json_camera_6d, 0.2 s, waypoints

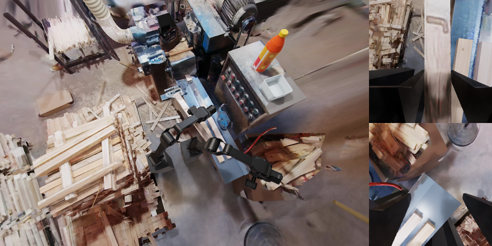R 422 315 916, 21 42 89, -45 84 -29, 86. L 65 -36 1090, -26 0 97, 84 -50 22, 38. Camera 1140, 1 -32 -95
{"right": {"position": [0.422, 0.315, 0.916], "rotation": [0.869, 0.338, -0.362, -0.450, 0.844, -0.293], "gripper": 0.086}, "left": {"position": [0.065, -0.036, 1.090], "rotation": [-0.482, -0.867, -0.131, 0.838, -0.499, 0.222], "gripper": 0.038}}

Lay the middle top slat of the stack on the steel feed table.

{"right": {"position": [0.422, 0.315, 0.916], "rotation": [0.870, 0.338, -0.360, -0.450, 0.844, -0.293], "gripper": 0.086}, "left": {"position": [0.084, -0.007, 1.105], "rotation": [-0.435, -0.892, -0.120, 0.868, -0.451, 0.207], "gripper": 0.000}}
